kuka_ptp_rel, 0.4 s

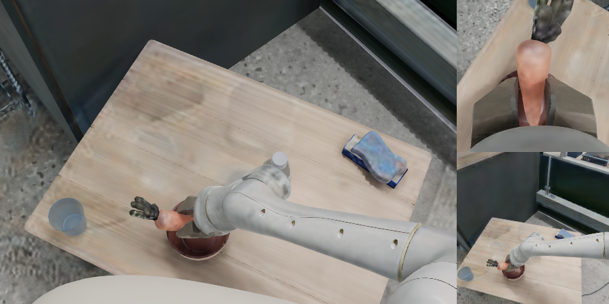R joints -12 45 64 101 -25 35 -47, 468 134 116, 6 55 -83, 98 13 15, 28. Camera 105 -13 1272, 42 6 -90, 13 -99 0

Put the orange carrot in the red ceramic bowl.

PTP_REL {A1 0.59, A2 0.97, A3 -0.73, A4 0.40, A5 -1.26, A6 -1.19, A7 0.64}
GRIP(0.0)
